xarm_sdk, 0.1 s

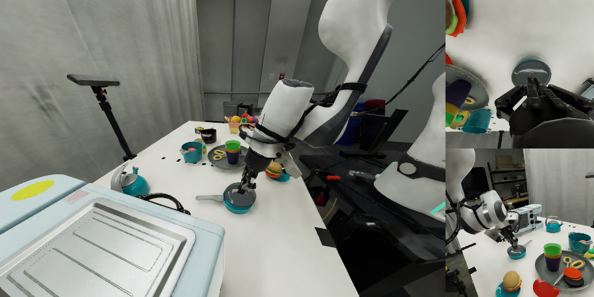R 534 17 62, 28 1 -96, 8 100 3, 11. Camera 579 334 399, 6 -87 -49, -100 -7 0
arm.set_servo_cartesian([534.4, 16.7, 61.8, 178.2, 15.9, 174.9])
arm.set_gripper_position(108)

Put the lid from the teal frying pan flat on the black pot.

arm.set_servo_cartesian([529.5, 10.9, 74.5, 179.5, 16.3, 175.4])
arm.set_gripper_position(0)
